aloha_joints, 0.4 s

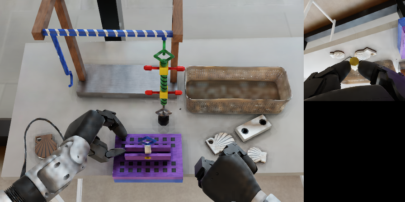R joints -26 -69 81 -32 -89 37 -3, 259 -117 76, 59 -23 -77, 37 93 0, 10, tips -18 91 121, -16 109 113, -53 60 56. L joints -27 47 -44 -8 -20 40 15, 320 102 42, 3 -66 -75, 100 3 1, 26, tips 2 64 127, 2 98 131, 42 40 58. Camera -3 -1 702, 55 5 -83, 6 -100 -2
[-0.463, 0.825, -0.765, -0.141, -0.353, 0.701, 0.268, 0.28, 0.002, 0.064, 0.127, 0.002, 0.098, 0.131, 0.042, 0.040, 0.058, -0.448, -1.197, 1.411, -0.558, -1.549, 0.654, -0.053, 0.11, -0.018, 0.091, 0.121, -0.016, 0.109, 0.113, -0.053, 0.060, 0.056]

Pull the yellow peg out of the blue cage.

[-0.460, 0.827, -0.767, -0.137, -0.354, 0.708, 0.268, 0.34, 0.002, 0.065, 0.127, 0.002, 0.098, 0.131, 0.042, 0.040, 0.058, -0.492, -1.263, 1.330, -0.304, -1.200, 0.573, -0.345, 0.00, -0.018, 0.091, 0.121, -0.016, 0.109, 0.113, -0.053, 0.060, 0.056]
